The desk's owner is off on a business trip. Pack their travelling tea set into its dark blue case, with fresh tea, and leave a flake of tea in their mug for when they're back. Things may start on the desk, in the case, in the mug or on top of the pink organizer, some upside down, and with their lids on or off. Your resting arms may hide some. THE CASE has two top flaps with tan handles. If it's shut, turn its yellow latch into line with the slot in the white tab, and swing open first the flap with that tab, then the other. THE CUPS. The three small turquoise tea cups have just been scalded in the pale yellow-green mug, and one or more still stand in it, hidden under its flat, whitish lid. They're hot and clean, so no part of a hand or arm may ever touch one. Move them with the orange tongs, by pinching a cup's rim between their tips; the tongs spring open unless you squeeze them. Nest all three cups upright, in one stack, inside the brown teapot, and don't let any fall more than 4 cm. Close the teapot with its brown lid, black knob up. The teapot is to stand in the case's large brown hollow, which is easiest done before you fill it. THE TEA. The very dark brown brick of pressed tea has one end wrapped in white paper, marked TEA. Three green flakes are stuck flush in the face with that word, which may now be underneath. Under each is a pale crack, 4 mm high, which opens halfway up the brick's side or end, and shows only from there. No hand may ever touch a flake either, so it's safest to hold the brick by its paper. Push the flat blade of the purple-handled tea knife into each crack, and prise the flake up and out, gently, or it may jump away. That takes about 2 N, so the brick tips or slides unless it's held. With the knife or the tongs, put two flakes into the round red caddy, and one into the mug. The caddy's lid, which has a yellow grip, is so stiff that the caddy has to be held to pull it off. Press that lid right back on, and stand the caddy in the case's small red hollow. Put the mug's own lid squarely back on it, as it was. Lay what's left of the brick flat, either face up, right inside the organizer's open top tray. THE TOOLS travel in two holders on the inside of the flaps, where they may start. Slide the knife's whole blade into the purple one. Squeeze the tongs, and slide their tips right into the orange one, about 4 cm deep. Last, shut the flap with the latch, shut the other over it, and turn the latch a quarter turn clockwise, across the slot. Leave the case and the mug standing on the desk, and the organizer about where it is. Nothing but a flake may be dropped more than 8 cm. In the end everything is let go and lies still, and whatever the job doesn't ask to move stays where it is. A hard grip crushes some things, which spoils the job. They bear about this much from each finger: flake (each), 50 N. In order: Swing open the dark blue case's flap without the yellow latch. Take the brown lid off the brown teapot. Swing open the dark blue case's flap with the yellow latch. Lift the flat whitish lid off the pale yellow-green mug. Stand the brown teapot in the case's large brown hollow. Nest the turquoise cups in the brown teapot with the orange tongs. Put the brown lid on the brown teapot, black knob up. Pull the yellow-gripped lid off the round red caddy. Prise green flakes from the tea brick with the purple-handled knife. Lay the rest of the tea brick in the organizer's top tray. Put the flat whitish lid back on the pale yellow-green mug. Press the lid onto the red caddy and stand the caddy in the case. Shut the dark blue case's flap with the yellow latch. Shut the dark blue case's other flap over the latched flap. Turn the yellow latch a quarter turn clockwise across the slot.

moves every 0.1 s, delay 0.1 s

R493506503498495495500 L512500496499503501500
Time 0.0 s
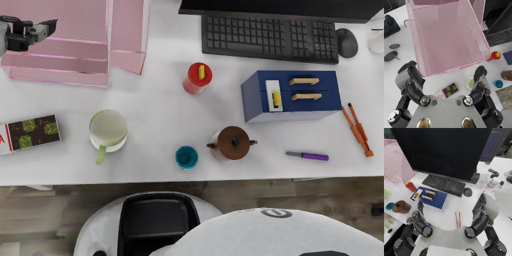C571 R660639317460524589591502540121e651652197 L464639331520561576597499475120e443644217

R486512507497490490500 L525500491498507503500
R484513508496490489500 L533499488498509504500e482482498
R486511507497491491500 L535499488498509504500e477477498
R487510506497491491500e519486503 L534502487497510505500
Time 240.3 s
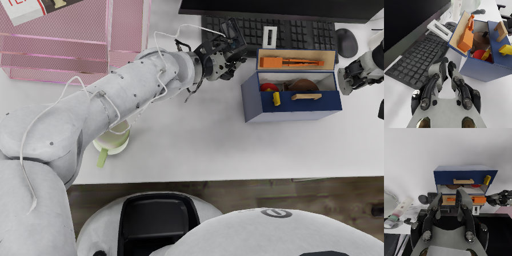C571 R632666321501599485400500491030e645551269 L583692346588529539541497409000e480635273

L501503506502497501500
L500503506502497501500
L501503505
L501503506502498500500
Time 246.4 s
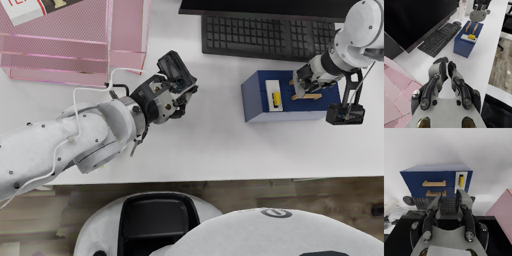C571 R608673319501599487400500491030e636554276 L544669316577532555557502418000e432620243

R487505497 L498499499
R490504496
R492503497
R493503498
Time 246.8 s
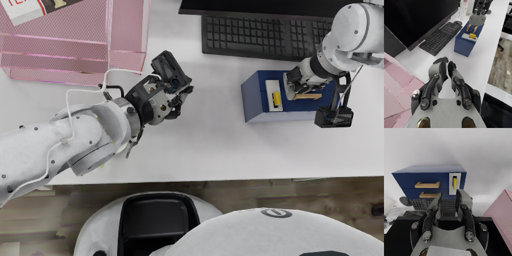C571 R603675319501599488400500491030e634554277 L542668316577533555558502418000e431619242

R493503498
R494502498
R494502498
R495502498
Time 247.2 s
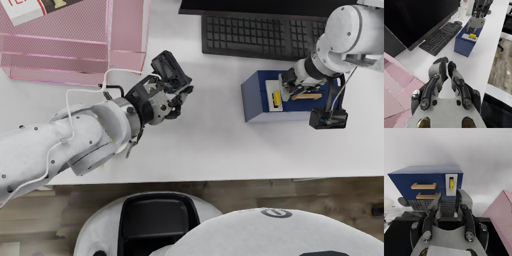C571 R601676318501599488400500491030e633555278 L542668316577533555558502418000e431619242

R497502499
hold
hold
hold
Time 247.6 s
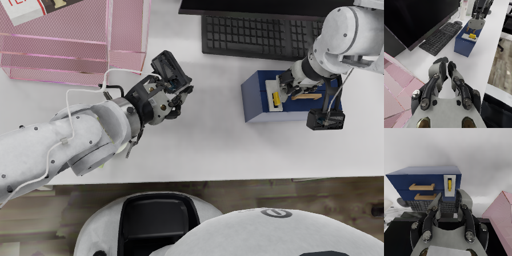C571 R600676317501599488400500491030e632555278 L542668316577533555558502418000e431619242

hold
R499507500
R498514500
R499515499
R499510499
R499508500
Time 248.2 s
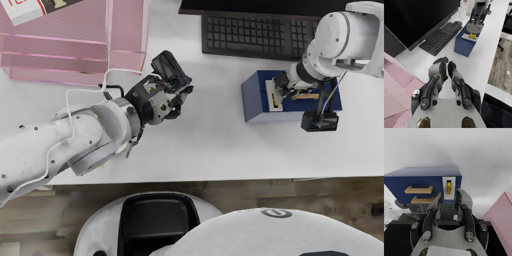C571 R599681318501599488400500491030e632558280 L542668316577533555558502418000e431619242

R500508500
R500508499
R500507499
R500507499
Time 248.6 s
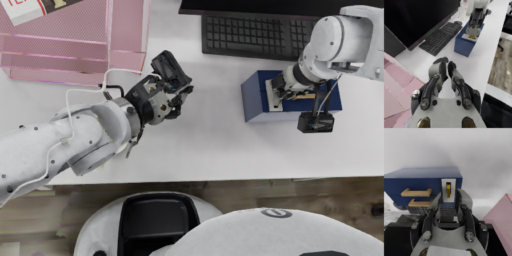C571 R599684318501599488400500491030e631560282 L542668316577533555558502418000e431619242

R500507499
R500504500500501500494
R500501500500501500494
R501500500500500500488
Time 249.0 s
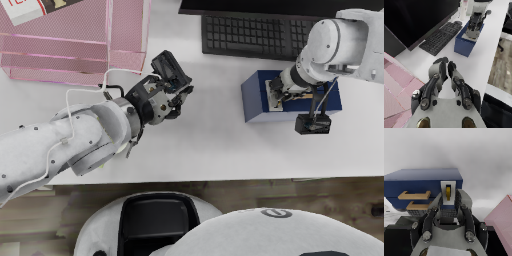C571 R599686317501599488400500492027e631561282 L542668316577533555558502418000e431619242

R501500500500500500488
R500500500500500500488
R500500500500500500491
R500500500500500500493
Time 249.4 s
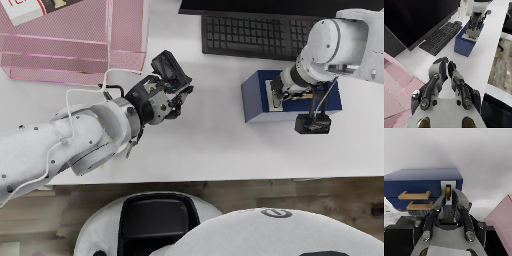C571 R599686317501599488400500492011e631561282 L542668316577533555558502418000e431619242

R500500500500500500495
R499500500500500501495
R499500500500500501495
R499500500500500500495
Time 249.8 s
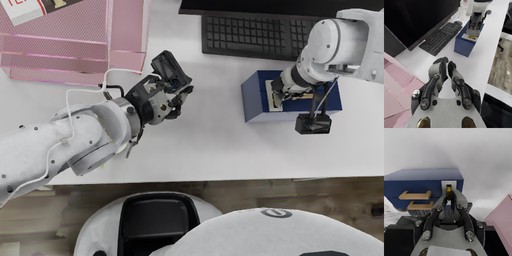C571 R599686317501599488400500492008e631561282 L542668316577533555558502418000e431619242

R499500500500500500504
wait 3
R500500500500507500500
R500500500500514500500
R499500500500517500500
R499500500500518500500
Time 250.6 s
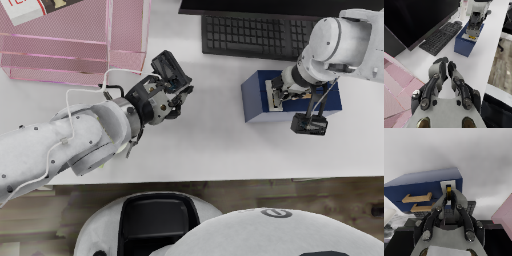C571 R599686317500599488400500506008e633562282 L542668316577533555558502418000e431619242

R499500500500517501500
R499500500500517501500
R499500500500516500500
R499500500500515500500
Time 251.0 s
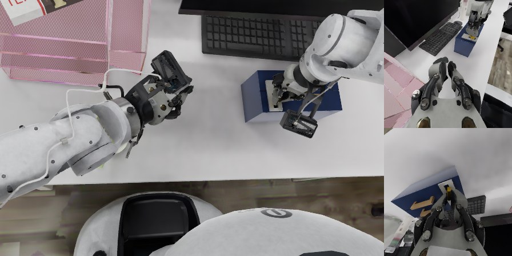C571 R599686318497599489405500531008e636563282 L542668316577533555558502418000e431619242

R499500500501516500500
R499500500501517501500
R499500500500515501500e497496499
R499500500500514501500e492493500
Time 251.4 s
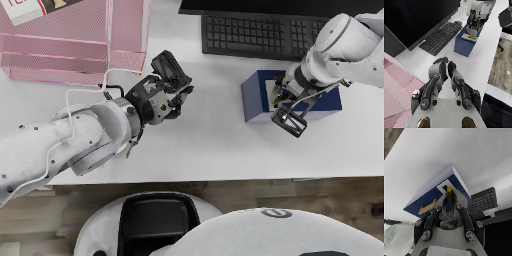C571 R599686318494599491415500553008e639564281 L542668316577533555558502418000e431619242

R500500500500515500500
R500500500500517500500
R499500500500516500500
R499500500500514500500
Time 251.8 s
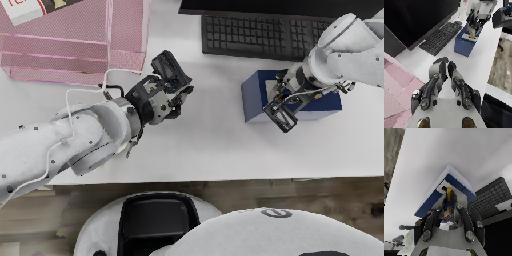C571 R600686318492599492431500572008e638562281 L542668316577533555558502418000e431619242

R499500500500515500500e494494499
R499500500500517501500e493493499
R500500500501516500500
R500500500500515500500
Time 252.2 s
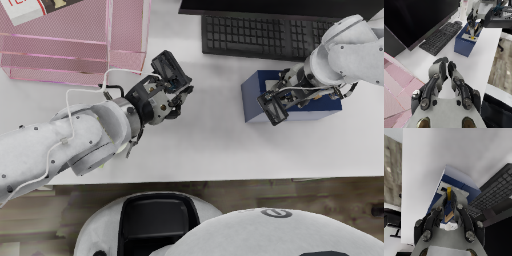C571 R600686318490599494450500586008e636560280 L542668316577533555558502418000e431619242

R499500500500515500500
R499500500500516500500
R499500500500517501500
R499500500500518501500
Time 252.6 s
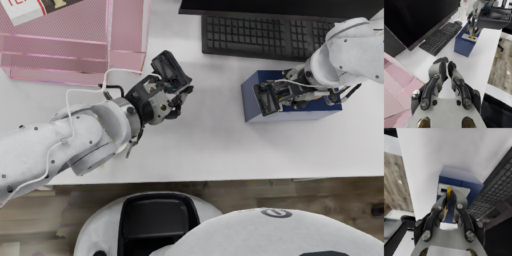C571 R600686318490599497472500596008e635559280 L542668316577533555558502418000e431619242

R499500500501518500500
R499500500501517500500
R499500500500509500500e506502499
Re506503500
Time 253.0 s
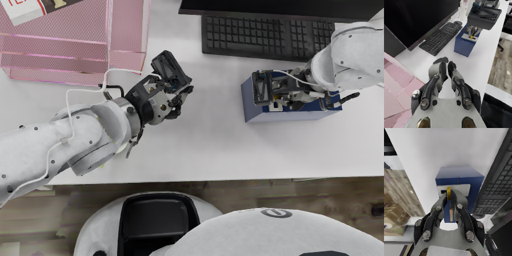C571 R600686318489599500496500600009e635558279 L542668316577533555558502418000e431619242

hold
hold
hold
R499500500500500501522 L488495497500499501500
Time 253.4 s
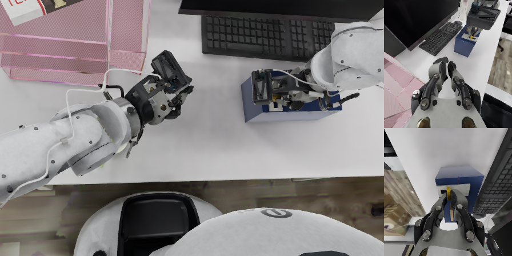C571 R600686318490599500497500600009e636559279 L542668316577533555558502418000e430618241

R499500500500500501522 L477491494500498501500
R501500500500500500515 L470489494499497501514
L471489493499497501506
L473489494500497501506
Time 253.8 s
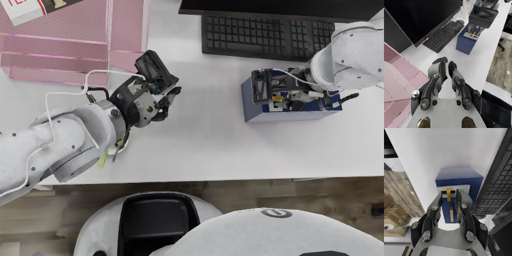C571 R599686318488599500497500600029e636559279 L534665314575534557560502420005e426613236

L476490494499498501500
R502491500 L473488494499497501515
R502482500 L468486494500497501514
R501480501 L472487494500497501508
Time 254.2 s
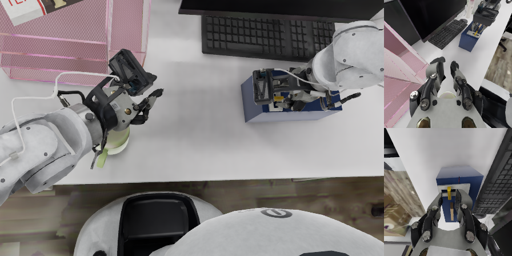C571 R600684318489599500497500600029e637558278 L523660311572536560564501423015e422604227

R508476500501502502505 L473488495499497502511
R516471498500503504505 L474487494499498501510
R514477499501503503500 L480490498500498501506
R518481499501503505511e527497478 L483492498500498501511
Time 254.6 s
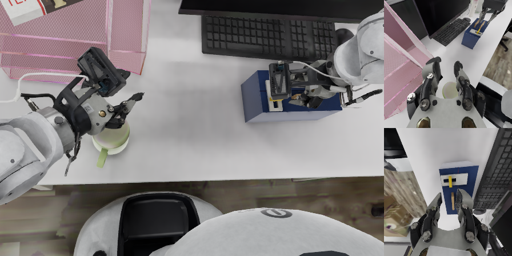C571 R604674317486599500499500600034e643553271 L512656309569538562566501425029e420594219

R525481496500504507511e536500473 L483491496500498501510
R529479498501506507506 L480490497500498501506
R527478497501505507511 L477488495500498501514
R528478496501505508510 L472487495500497501514
